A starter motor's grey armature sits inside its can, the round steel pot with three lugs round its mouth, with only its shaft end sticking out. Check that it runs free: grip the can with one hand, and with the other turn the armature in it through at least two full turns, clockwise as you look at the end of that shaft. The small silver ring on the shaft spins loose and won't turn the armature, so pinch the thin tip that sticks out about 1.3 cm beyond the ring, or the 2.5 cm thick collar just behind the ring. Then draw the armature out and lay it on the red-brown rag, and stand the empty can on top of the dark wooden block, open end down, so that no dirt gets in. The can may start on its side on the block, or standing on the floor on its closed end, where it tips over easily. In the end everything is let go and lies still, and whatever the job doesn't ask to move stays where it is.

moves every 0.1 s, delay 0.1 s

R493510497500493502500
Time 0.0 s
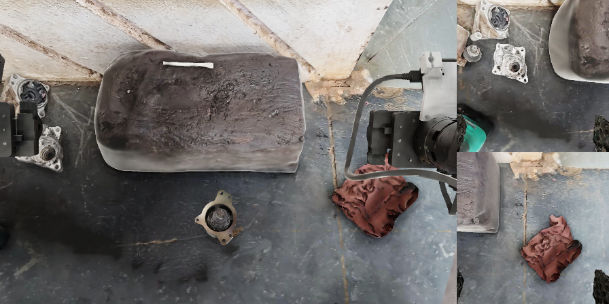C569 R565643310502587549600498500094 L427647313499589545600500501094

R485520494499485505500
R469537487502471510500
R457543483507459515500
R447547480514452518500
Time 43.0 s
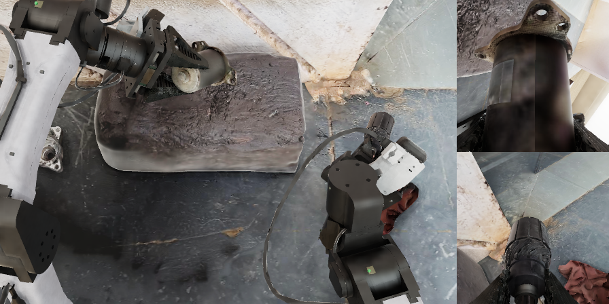C569 R564668314547538579579522442026 L494653337584554501549423541054

R534525487506532487490 L499533505441456523490
R529522486505527487490 L499534505442455524490
R525519486504523487490 L497535503443453524490
R521509488506518488490 L493541501453461523490
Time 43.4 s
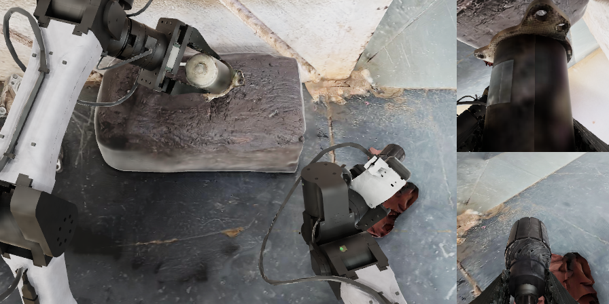C569 R571686310567540562567502426026 L499654339579562499530463588054

R517503491507514489490 L490546499463468522490
R513491495511512491490 L486548500476479520490
R511483499513511493490 L485549500484486519490
R510478501514510494490 L485548501491492517490
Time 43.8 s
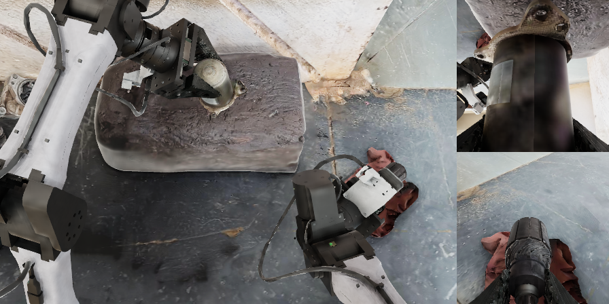C569 R574694306573541555563492423026 L501659338575566496508497600054

R510477501514510494490 L485543502496495516490
R510478501513509494490 L486534501499497515490
R510478501513509494490 L486527501500497515490
R509480501512509494490 L486522500501497514490
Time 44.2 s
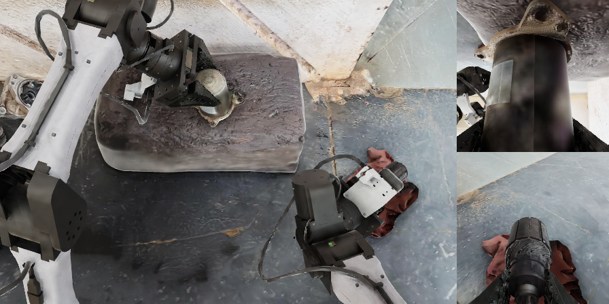C569 R574693306574539555562494422026 L501666338574567494505503600054

R508483500510508495490 L485521499501498514490
R507487499507506496490 L485521498500498515490
R505489499505504497490 L485519497500498515490
R504493498503503497490 L486518497500498514490
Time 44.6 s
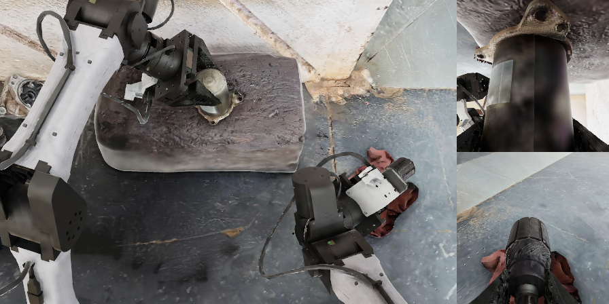C569 R575689307578532554558498418026 L501667339573568495504503600054

R502496498 L486516497500498512490
R501499499 L488511499501499510490
R500501499 L489508500501499508490
L491507500501499507490
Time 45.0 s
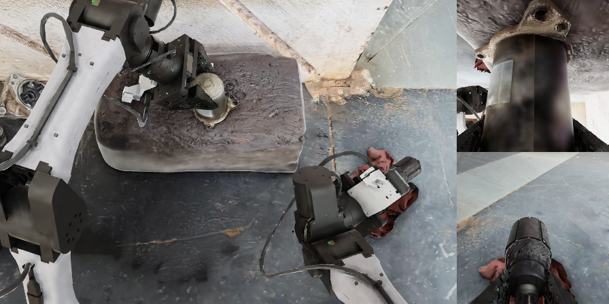C569 R576688307580529553555499417026 L500669338569572496503503600054

R499502500 L492506500500499506490
L494506500500499505490
L496505499499500503490
L497504499
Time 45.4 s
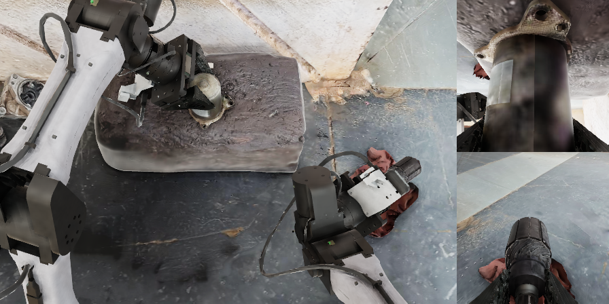C569 R576688307580529553555499417026 L498670339566575497503501600054

L498504499
L498504500
L498504500
L499504500
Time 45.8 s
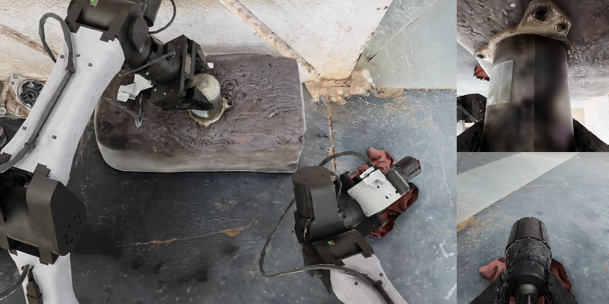C569 R576688307580529553555499417026 L498670338566575497503501600054

L499504500
L499503500
L499503500
L500503500
L501503501
L501503501
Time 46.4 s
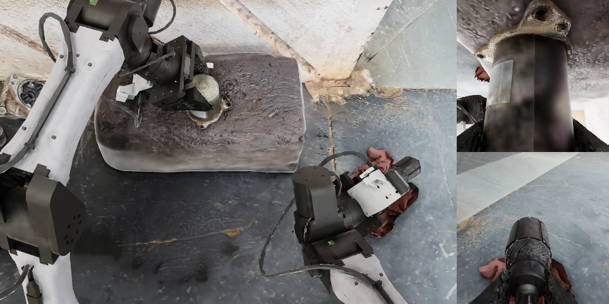C569 R576688307580529553555499417026 L497670338565576497503501600054

R499506500 L501501501499499499532
R498511500 L501500501499499499532
R497521499 L501500501499500499527
R496527500 L502499503
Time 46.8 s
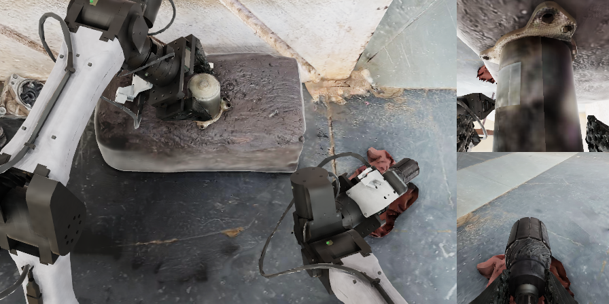C569 R576690306580530552556496417026 L497670337564577495503503600084

R495529500504500502490 L503499505
R496528501506501503490 L504499507
R497522502509502503490 L504499507503500498500
R498517504509502503490 L504499507503500498500
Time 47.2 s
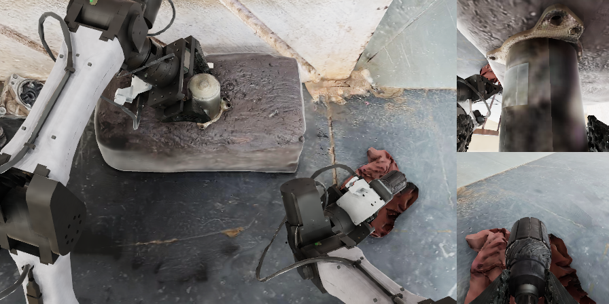C569 R575702304579532552557490418026 L497670336564577495503504600084

R499510504510502503490 L500496506503500498500
R500505504510502503490 L497492506504500498500
R500504503509502502490 L491485505506500497500
R500505502507502501490 L485478504507500496500
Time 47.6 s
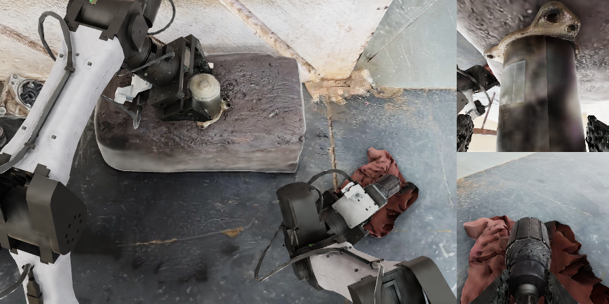C569 R574707305579532552557494418026 L497669337564577495503503600084

R501503501506502501490 L479472501508500495500
R501500500505502501490 L478465496509501495500
R502499499504501500490 L479460490509502494500
R502499499503501500490 L481455486510503494500
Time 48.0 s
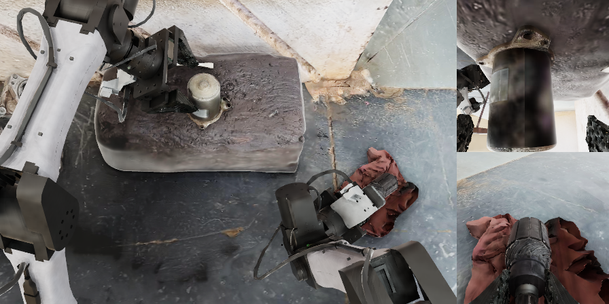C569 R574708306579531553557497418026 L490667340565576500500500600084

R502499499503501500525 L484456485510503494500
R502499499502501500525 L488462485509503495500
R502500498501501499522 L494471486507503496500
R501505497 L498477488505503497500
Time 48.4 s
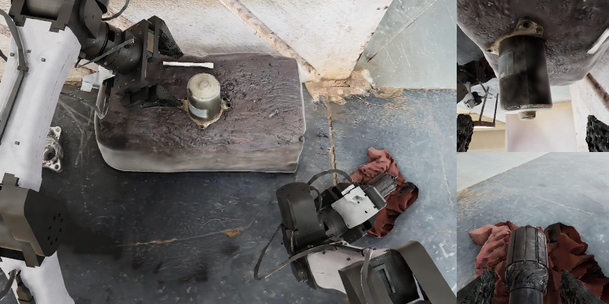C569 R574706306580528553555501417049 L485660339567574504501494600084

R499502496496499500500 L500480490505503497500
R498498496495499501500 L500481491504502497500
R494490495495499501500 L500482491504502497500
R490482496496499502500 L500482491504502497500
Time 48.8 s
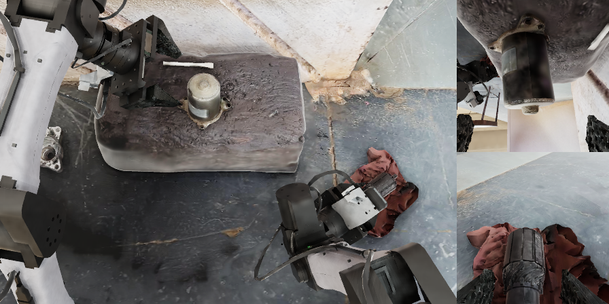C569 R574706305580528553555500417049 L485659339568574504502493600084

R486479495496500502500 L499483492504501497500
R487481490495501501500 L499487494503501498500
R489484483493501500500 L499493497
R492484479493502499500
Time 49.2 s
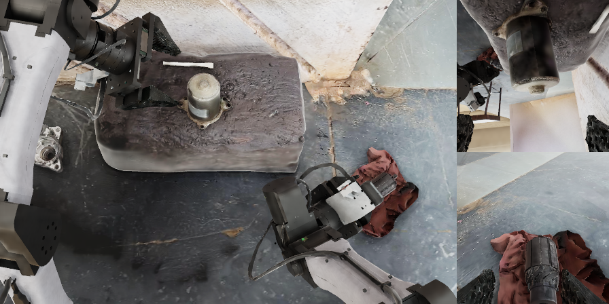C569 R569698306578529555557505418049 L485654336569572506503489599084

R493479477494502498500 L500504502
R494474478495502497500 L500504502
R498474479496502496500 L500504503
R502476480496503496500 L500504503
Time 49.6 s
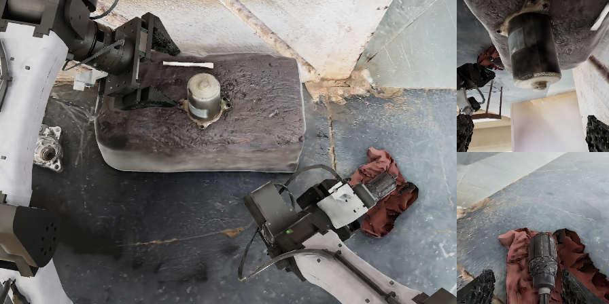C569 R564693303577531556557504418049 L485654336570571506503489599084

R506483483496503496500 L500504502
R506488487496502497500 L500505502
R506492490496501497500 L500506502
R504493493497500498500 L500505502
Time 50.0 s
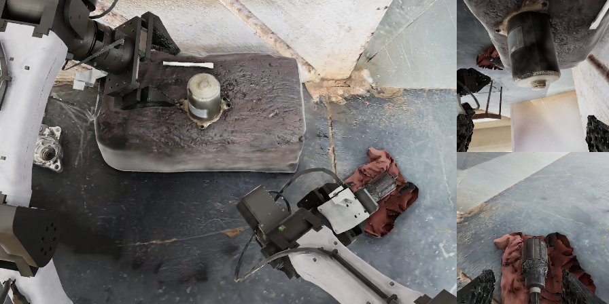C569 R564690300579530554556503417049 L485653336570571506503488599084

R503493494497500498500 L500505502
R503493494497500498500 L500505502
R503495495496500498500 L500503501
R502496496497500498500
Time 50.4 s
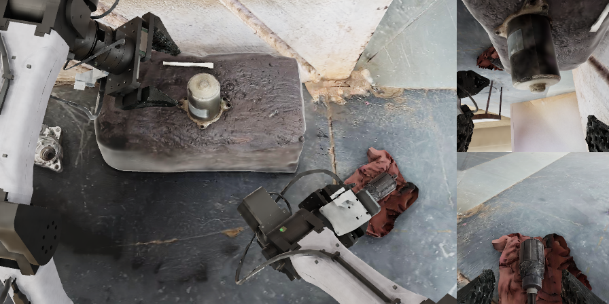C569 R564689300579530554556503417049 L485654336570572505503489599084

R501497497497500498500
R501499498
hold
hold
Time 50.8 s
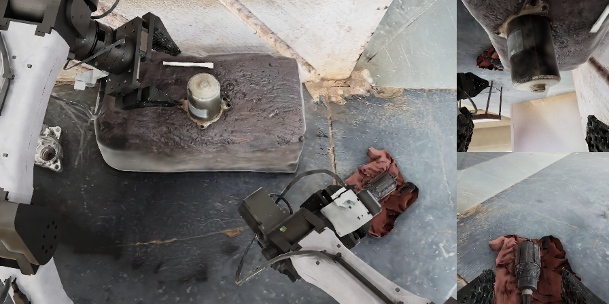C569 R564688299579529553556500417050 L485654336570572505503490599084

hold
hold
hold
hold
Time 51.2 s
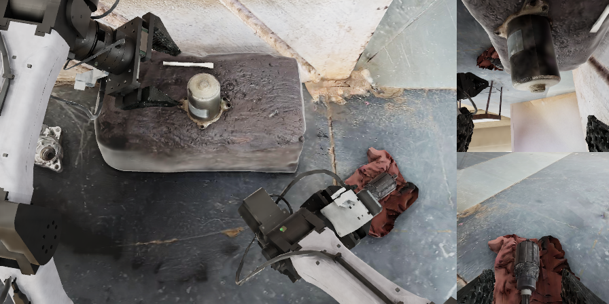C569 R565688299579529553556500417050 L485654336570572505503490599084

hold
hold
hold
hold
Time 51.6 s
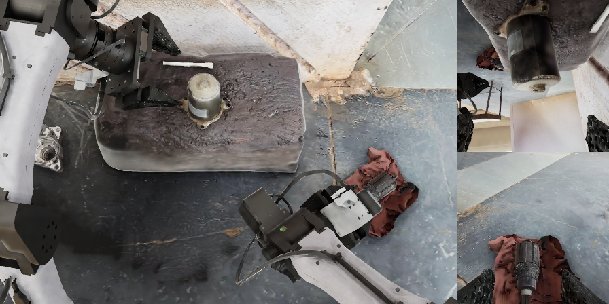C569 R565688299579529553556500417050 L485654336570572505503490599084

hold
hold
hold
hold
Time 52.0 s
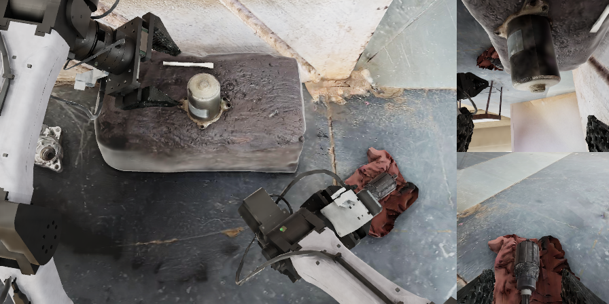C569 R565688299579529553556500417050 L485654336570572505503490599084

done
